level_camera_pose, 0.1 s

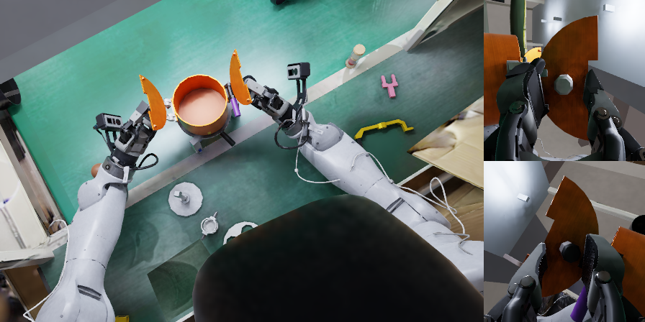R 7 818 347, -76 -48 43, -36 87 34, 35. L -212 822 287, 50 -35 79, -41 -90 -13, 35. Camera 1037, 0 98 19, 100 0 0
R502705337424452543464587534035 L447705322550465579459410487035

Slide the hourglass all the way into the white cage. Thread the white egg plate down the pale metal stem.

R502705337424452543464587534036 L447706322550465579459410487036
